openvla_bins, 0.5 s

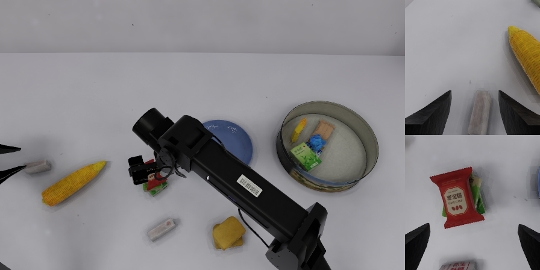R -94 84 729, -26 31 91, 92 -20 33, 86. L -470 61 767, 69 -14 71, 42 88 -23, 51. Camera 788, 0 -52 -86

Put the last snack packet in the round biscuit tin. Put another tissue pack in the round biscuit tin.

115 131 127 130 126 127 254 119 124 133 125 127 142 147
